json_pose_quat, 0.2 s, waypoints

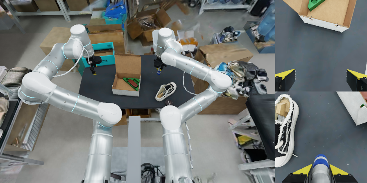R 812 -204 187, 0 1 -100, 61 79 0, 27. L 739 392 270, 0 0 -100, -99 -12 0, 85. Camera -117 -18 1266, 53 2 -85, 0 -100 -2
{"right": {"position": [0.812, -0.204, 0.187], "rotation": [0.002, -0.325, -0.946, -0.003], "gripper": 0.027}, "left": {"position": [0.739, 0.392, 0.270], "rotation": [0.002, -0.749, 0.663, 0.001], "gripper": 0.085}}

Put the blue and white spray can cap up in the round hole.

{"right": {"position": [0.808, -0.187, 0.190], "rotation": [0.001, -0.308, -0.951, -0.003], "gripper": 0.000}, "left": {"rotation": [0.001, -0.749, 0.662, 0.001]}}
